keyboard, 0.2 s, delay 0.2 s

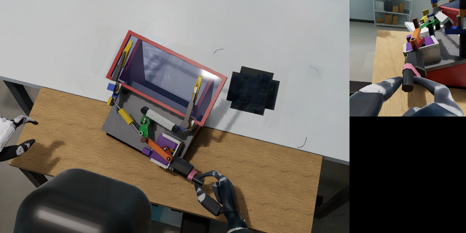R 58 1217 372, -83 26 50, 48 -13 87, 14, tips 1 93 167, 1 132 180, -12 97 120, -32 101 120, -51 103 119. L -346 1101 457, 64 69 34, 18 -57 80, 37, tips -13 106 157, -14 164 162, 5 116 106, 20 117 104, 41 119 105. Camera 1315, 0 91 41, 100 0 0

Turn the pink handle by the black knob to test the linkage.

R> a1 f5 s1 x14 L> z2
